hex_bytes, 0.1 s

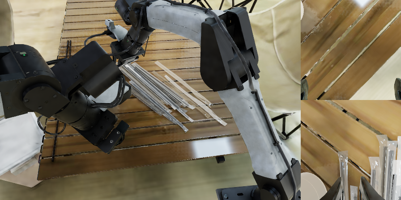R -86 503 529, -47 88 8, 66 29 69, 21. L -85 428 243, 22 94 28, 79 -1 -61, 97. Camera 551, 4 80 60, 100 -5 0

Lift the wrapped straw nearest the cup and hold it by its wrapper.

7ED7E98458207F7805CAA7FD7FB804800800800009
